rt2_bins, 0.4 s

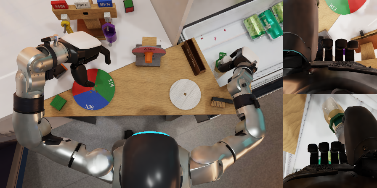R 387 -327 -51, 45 46 -77, 71 -71 -1, 36, tips -65 74 187, -70 128 192, -56 85 122, -74 95 116, -93 101 109. L 281 155 187, -31 -40 -86, -83 55 5, 73, tips -25 -49 200, -26 -142 207, -29 -83 134, -49 -87 131, -70 -93 128. Camera 81 27 878, 18 0 -98, -1 -100 0

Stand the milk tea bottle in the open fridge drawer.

0 128 128 121 128 128 128 202 128 128 128 128 128 128 128 128 128 128 128 128 128 128 128 128 128 128 128 128 128 43 128 128 128 128 128 128 128 128 128 128 128 128 128 128 128
